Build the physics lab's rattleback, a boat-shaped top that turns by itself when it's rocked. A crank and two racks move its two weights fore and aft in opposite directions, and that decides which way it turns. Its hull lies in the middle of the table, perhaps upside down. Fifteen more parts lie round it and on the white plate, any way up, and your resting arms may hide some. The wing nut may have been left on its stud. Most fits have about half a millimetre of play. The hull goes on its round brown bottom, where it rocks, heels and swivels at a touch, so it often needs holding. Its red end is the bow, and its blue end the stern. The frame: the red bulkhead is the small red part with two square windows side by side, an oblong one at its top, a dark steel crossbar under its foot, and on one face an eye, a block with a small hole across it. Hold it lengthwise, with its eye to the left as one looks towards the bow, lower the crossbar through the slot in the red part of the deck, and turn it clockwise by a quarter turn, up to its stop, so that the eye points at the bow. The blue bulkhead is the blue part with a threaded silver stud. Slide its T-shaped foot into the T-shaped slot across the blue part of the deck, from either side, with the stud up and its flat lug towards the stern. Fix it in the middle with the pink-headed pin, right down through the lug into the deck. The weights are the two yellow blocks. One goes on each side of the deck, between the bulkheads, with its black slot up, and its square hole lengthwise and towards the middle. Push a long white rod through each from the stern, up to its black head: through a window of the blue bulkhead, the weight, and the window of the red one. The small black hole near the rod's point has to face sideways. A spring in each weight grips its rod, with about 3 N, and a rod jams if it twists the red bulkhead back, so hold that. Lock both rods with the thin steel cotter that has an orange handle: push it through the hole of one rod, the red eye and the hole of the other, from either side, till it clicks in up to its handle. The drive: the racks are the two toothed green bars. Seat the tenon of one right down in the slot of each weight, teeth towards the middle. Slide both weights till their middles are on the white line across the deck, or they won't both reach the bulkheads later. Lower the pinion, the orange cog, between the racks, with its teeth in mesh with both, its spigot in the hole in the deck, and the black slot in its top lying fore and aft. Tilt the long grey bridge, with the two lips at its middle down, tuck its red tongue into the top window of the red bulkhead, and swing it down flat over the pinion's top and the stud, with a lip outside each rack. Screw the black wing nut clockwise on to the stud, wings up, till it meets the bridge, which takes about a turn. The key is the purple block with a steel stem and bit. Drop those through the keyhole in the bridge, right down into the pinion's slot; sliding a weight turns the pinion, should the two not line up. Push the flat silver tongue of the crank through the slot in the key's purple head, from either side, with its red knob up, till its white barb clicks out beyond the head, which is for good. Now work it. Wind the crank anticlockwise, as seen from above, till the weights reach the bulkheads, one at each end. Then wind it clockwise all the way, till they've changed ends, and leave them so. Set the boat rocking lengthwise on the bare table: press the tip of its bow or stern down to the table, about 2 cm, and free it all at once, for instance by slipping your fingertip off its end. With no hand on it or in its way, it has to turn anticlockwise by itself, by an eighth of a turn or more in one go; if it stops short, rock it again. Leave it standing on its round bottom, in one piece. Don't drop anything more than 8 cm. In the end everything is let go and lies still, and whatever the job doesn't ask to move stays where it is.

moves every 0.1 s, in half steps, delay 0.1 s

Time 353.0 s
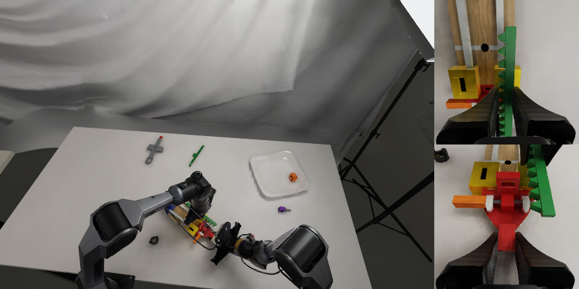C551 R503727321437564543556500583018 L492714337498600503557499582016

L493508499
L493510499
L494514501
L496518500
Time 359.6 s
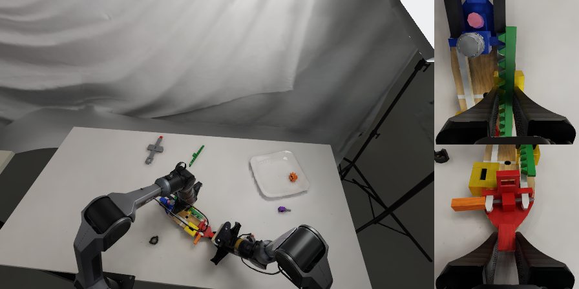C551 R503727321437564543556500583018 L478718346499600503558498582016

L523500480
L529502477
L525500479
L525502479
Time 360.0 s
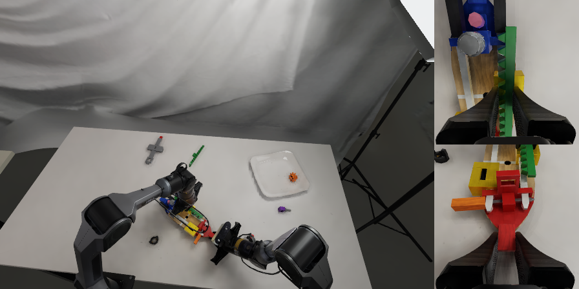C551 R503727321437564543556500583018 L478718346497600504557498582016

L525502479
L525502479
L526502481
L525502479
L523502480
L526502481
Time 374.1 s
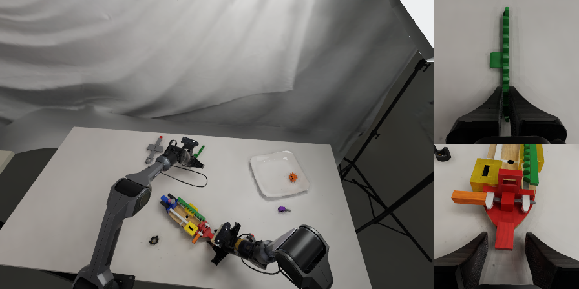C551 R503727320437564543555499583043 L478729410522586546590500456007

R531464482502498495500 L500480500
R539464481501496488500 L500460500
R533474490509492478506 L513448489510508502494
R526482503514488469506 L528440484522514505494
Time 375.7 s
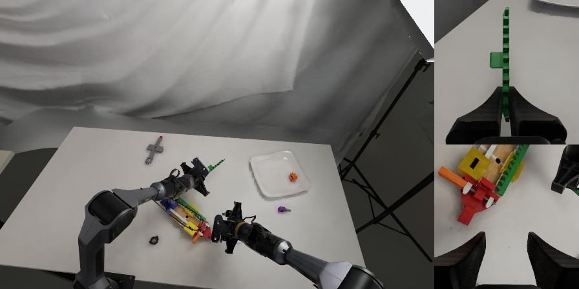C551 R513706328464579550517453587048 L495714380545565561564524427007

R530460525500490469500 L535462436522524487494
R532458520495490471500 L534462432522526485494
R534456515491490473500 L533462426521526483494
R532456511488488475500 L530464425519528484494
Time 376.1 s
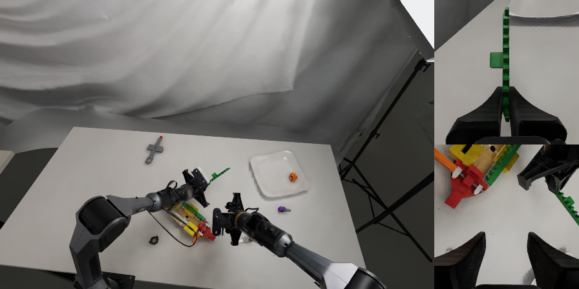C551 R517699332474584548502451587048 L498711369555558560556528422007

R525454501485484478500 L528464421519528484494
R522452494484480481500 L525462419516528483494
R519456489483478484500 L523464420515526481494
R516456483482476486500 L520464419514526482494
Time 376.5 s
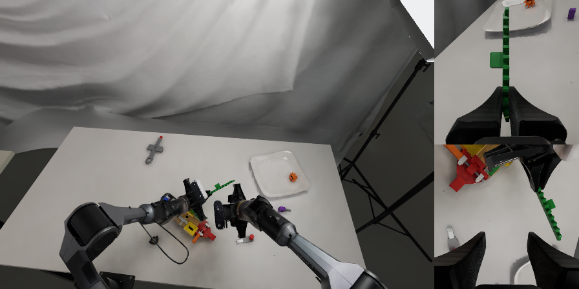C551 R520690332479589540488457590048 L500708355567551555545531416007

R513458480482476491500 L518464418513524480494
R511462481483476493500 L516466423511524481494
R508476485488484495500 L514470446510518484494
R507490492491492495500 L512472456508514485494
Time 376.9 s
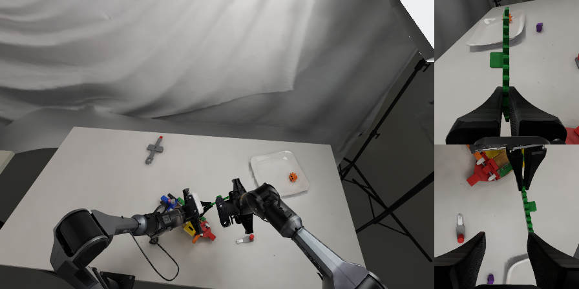C551 R521682330479593530474465590048 L501705342576544548537531412007

R505502497494498496500 L509474460507512488494
R504506500 L507476461507512488494
R505508502 L508476467505512488494
R505508502 L508478471505510488494
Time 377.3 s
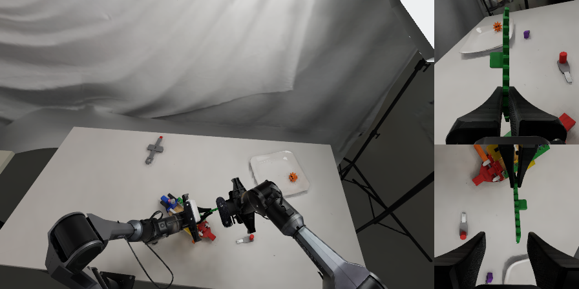C551 R521681329479594528471467590048 L501703335580541544533531411007

R505508502 L508478476505508488494
R504508503 L509480478505508488494
R503504501 L508478480504506489494
L508478480505506491494
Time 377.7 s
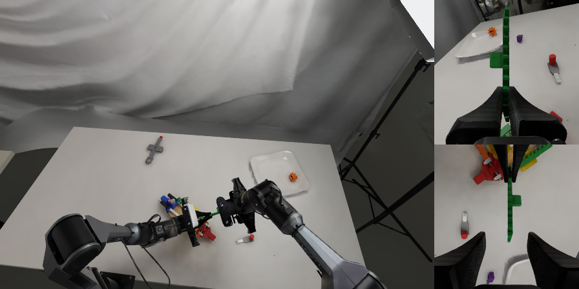C551 R522682329479594527471468590048 L501703331583538541530531410007

L507480483505506491494
L508482489505506491494
L509482496505504491494
L508484498505502493494
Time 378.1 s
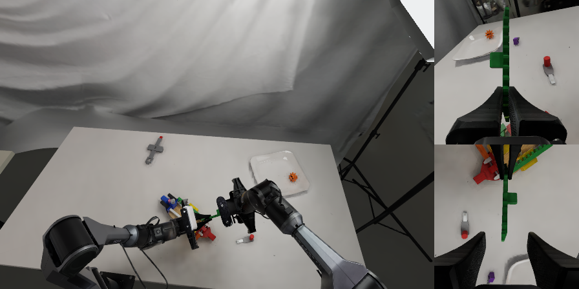C551 R522682329480594526471468590048 L501702329584537540529531410007

L506484499504502494494
L506486499504502494494
L505488502502500495494
L504490500
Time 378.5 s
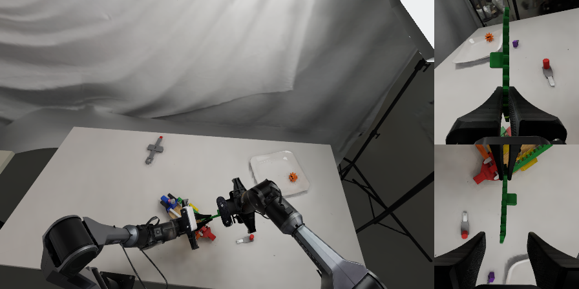C551 R522682329480594526471468590048 L502701329585535539528532410007

L503496501
L503496501
hold
hold
R493518499503502501477
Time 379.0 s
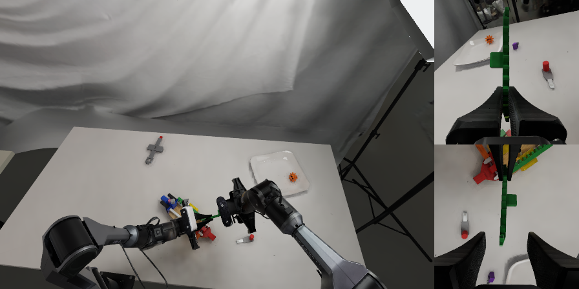C551 R522682329480594526471468590048 L502700329585534539528532410007

R488530499503502501477
R486538498503502501486
R487536504
R488532508
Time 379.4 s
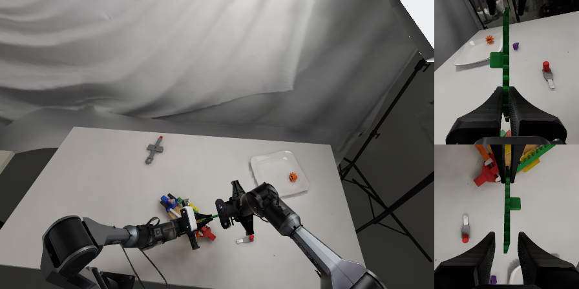C551 R521685328479594526473468591026 L502700329585534539529532410007

R492528511
R493520508
R495518507
R495520507
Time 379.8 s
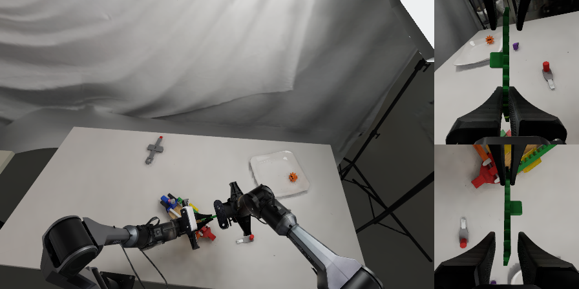C551 R520689329479594527473468591025 L502700329585534539529532410007

R495522507
R495524507
R495518504
R497512504
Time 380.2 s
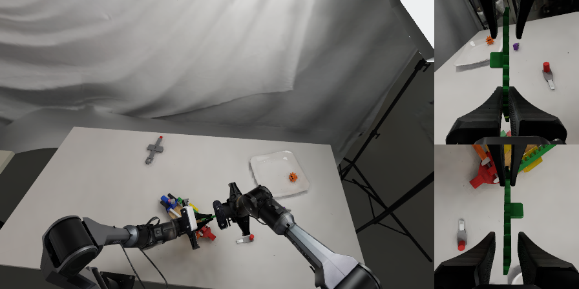C551 R519691330479594527473468591025 L503700329585534539529532410007

R496508502
R496508502
R496508502
R499508503
R499506503
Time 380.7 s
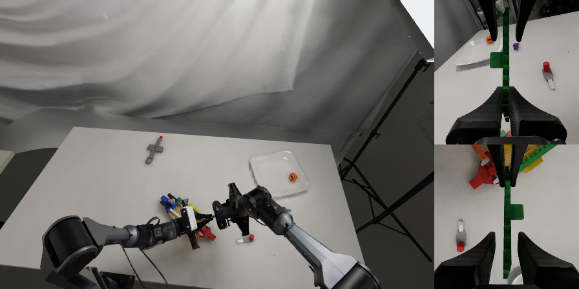C551 R519692330479594527473468591025 L502700329585534539529532410007

hold
hold
R500500500500500500474
R500500500500500500474
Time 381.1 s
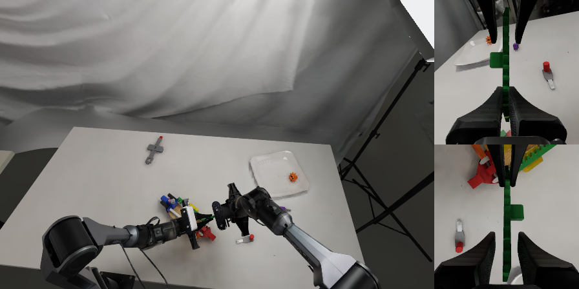C551 R519692331479594528473467591019 L502700329585534539529532410007

R500500500500500500487
R500500500500500500493
R500500500500500500493
R500500500500500500493
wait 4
L500500500500500500514
L500500500500500500514
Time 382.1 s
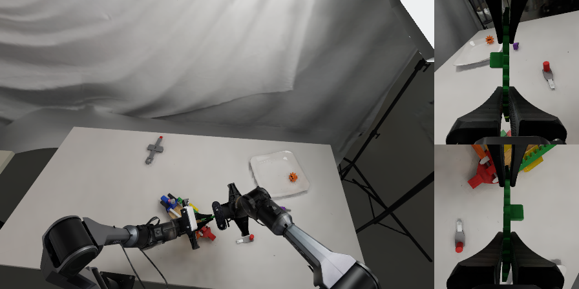C551 R519692331479594528473467590007 L502700329585534539528533410008

L500500500500500500511
hold
hold
hold
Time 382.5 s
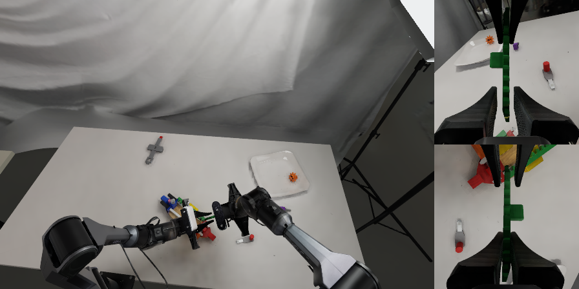C551 R519693331479594528473467590007 L502700329585534539528533410020

hold
L481496494
L463490489
L448486481495496498500
L441488475490494498500
L455490480479488493531
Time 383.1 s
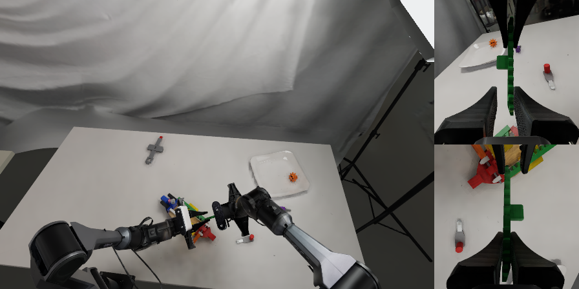C551 R519693331479594528473467590007 L498696328586532541530533410020

L471494490471480487531
R500496500503508505493 L482498500466476481517
R497490499504514509493 L487500506463474480500
R496484500508524516493 L490500507463474478500
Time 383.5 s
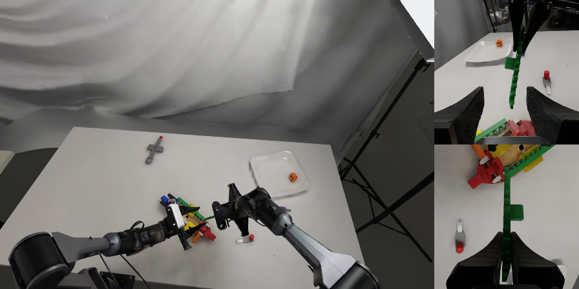C551 R519693330479594528475467591007 L494692327584530546542518411050

R494474501510528520493 L491500504463474478500
R492470502511534526493 L491500504463474478500
R492468502510536529493 L491500504463474478500
R492466502509536531493 L491502504464474476500
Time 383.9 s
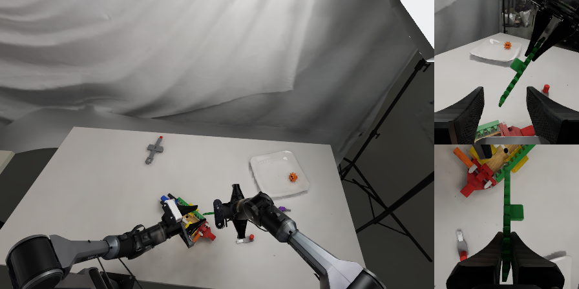C551 R518691330475590535493462592007 L493691329581528552555495417050

R492466502509534531493 L491500504464476476500
R491464500510534533493 L491500504465476475500
R491464500508534534493 L490500503465476475500
R490468503508532534493 L492502502465478475500
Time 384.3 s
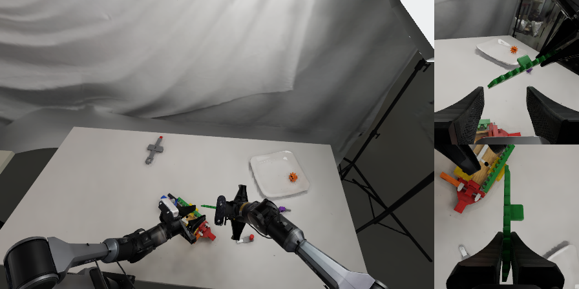C551 R517687330469584544518460590007 L492690330577527558564472428050

R490470507509532536493 L490502503464478473500
R486482518509530536493 L491504500464478473500
R484492526510530538493 L490504498465478475500
R479506539510528539493 L490506498464478476500
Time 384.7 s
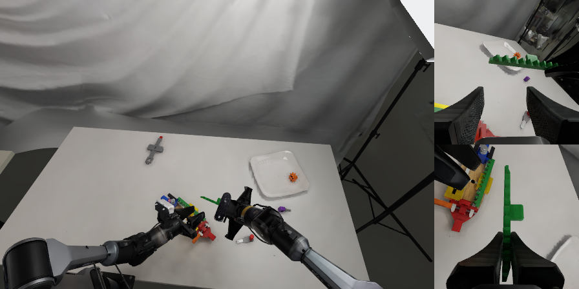C551 R515685331464577552541463583007 L491689330573526563566450444050

R476518545511528541493 L490506498464478476500
R470528544510522542493 L491506495464478473500
R468534538507518546493 L493506495466480472500
R464532527503512547493 L491506495466480472500
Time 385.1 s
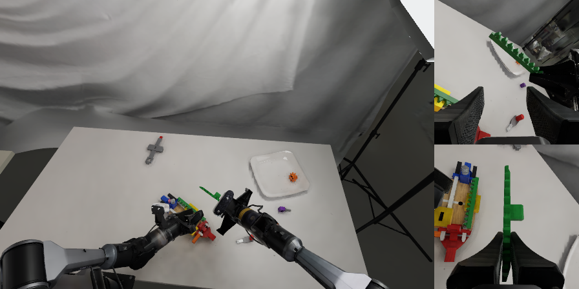C551 R511690337457566561560470574007 L490689330569528567563431464050

R465528519501510548493 L491504495466480472500
R466522508497508548493 L492506493466480472500
R468520498493506550493 L491510491465478475500
R468516489491504549493 L495508494476486483500
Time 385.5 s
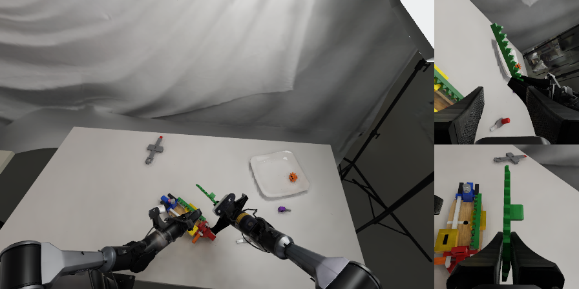C551 R506696339445555563569488571007 L489689329565530569554417485050

R472512483490500547493 L496506497488492493500
R481502489494500532493 L499504498
R484500486493498530493 L501502497
R486500485492498529493
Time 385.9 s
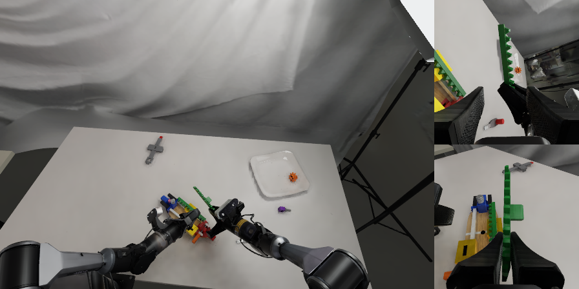C551 R501699336435546561571508570007 L488690329563532571549413495050

R488502484491498527493
R493498490494498519493 L501504497
R494494492496498515493
R496496491495498516493
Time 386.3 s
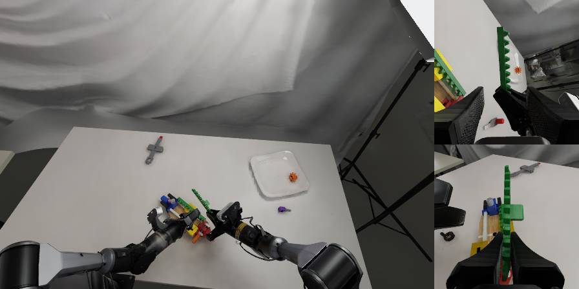C551 R499700333429540558568520570007 L488690328563532571549413495050

R494498487493498517493
R494498487494498519493
R494496487493500517493
R497494495497500513493
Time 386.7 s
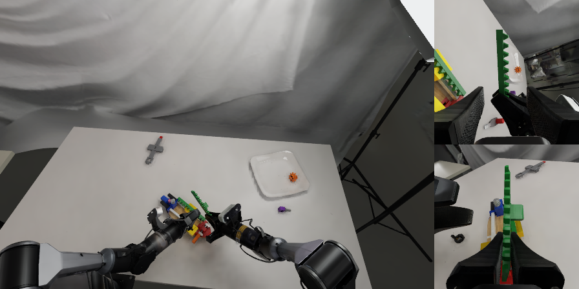C551 R498701331425537555566529570007 L488690328563532571549413495050

R499494498499500507493
R500494500
R501496502
R502496504
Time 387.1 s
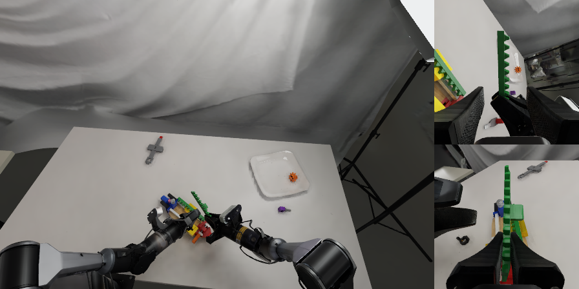C551 R498701330424535554564533569007 L488690328563532571549413495050

R502496504
R501496502
hold
hold
